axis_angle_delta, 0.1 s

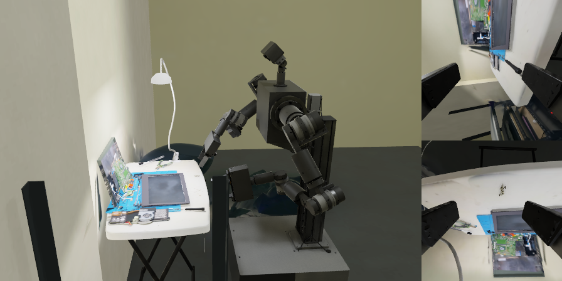R 460 -67 81, 51 0 -86, 0 100 0, 86. L 409 284 91, 98 0 -21, -21 -1 -98, 86. Base. Head 0 46. Camera 537 1776 871, -7 -94 -34, -100 7 0

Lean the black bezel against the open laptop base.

right position: 0.0 0.0 0.0; rotation: 0.96 0.27 -0.01 0.1
left position: 0.0 0.0 0.0; rotation: 0.43 0.48 -0.77 0.1
base: 0.9 0.1 0.0
head: 0.0 -0.1
